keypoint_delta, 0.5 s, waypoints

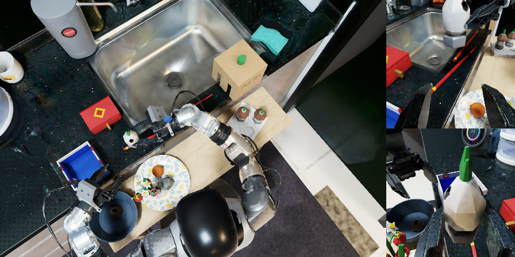R -172 910 263, -93 10 -35, -35 2 94, 38. L -232 940 167, 48 20 85, 87 -1 -49, 53. Camera 1070, 0 95 30, 100 0 0

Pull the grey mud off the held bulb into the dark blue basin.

R500500500487501535513500464 L501503554520471479538472491
